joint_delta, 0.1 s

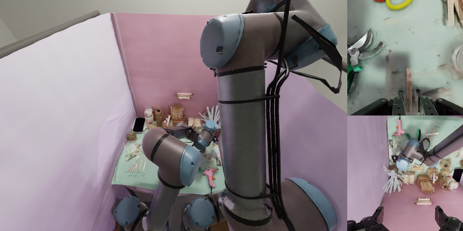R joints -73 -77 -48 -120 81 18, 370 -237 720, 46 -2 -89, 3 100 -1, 88. L joints -123 -118 -102 -50 90 82, 432 -265 33, 0 0 -100, 92 -40 0, 22. Camera -127 -34 987, 70 0 -71, 2 -100 1

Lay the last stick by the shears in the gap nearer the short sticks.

R500500500500500500501 L499494494515502490501
